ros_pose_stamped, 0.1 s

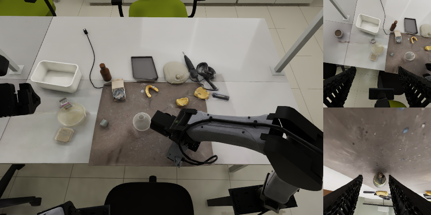R 236 -95 22, 26 -25 -93, 59 80 -5, 59. L 275 356 313, 49 0 -87, 1 -100 1, 94. Camera 9 33 714, 47 -5 -88, -12 -99 0
right_pose: {position: {x: 0.2359, y: -0.0945, z: 0.0221}, orientation: {x: 0.302, y: 0.935, z: -0.082, w: 0.167}}
right_gripper: {position: 0.0588}
left_pose: {position: {x: 0.2755, y: 0.3557, z: 0.3128}, orientation: {x: 0.968, y: 0.007, z: 0.252, w: 0.001}}
left_gripper: {position: 0.0940}

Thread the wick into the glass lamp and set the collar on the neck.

right_pose: {position: {x: 0.2443, y: -0.0898, z: 0.0148}, orientation: {x: 0.306, y: 0.934, z: -0.065, w: 0.174}}
right_gripper: {position: 0.0584}
